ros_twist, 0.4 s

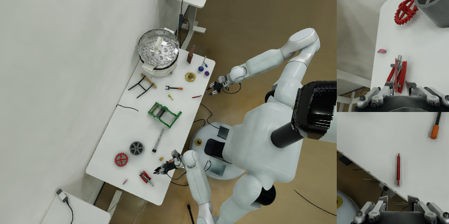R 281 -320 56, 40 28 -87, 56 -83 0, 37. L 431 361 76, 61 58 -55, 2 -70 -72, 23. Camera 390 213 1336, 9 -21 -97, -93 -37 0

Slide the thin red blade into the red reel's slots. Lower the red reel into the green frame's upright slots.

right_twist: {linear: {x: 0.001, y: 0.000, z: 0.000}, angular: {x: 0.00, y: 0.00, z: 0.00}}
right_gripper: {position: 0.037}
left_twist: {linear: {x: 0.006, y: 0.008, z: -0.007}, angular: {x: 0.03, y: 0.01, z: 0.02}}
left_gripper: {position: 0.023}
